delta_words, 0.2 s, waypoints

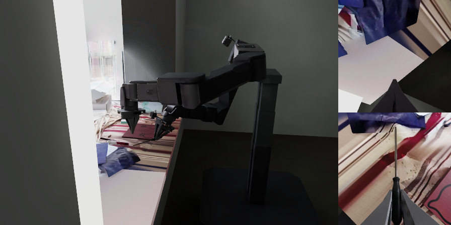R -63 642 1392, -53 78 -33, -52 1 85, 13. L -154 504 1155, 2 98 -17, 89 6 45, 0. Camera 686, 0 34 94, 100 0 0

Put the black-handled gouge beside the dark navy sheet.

R right 7 down 10 near 9 tipaway 1 ccw 2 close 13
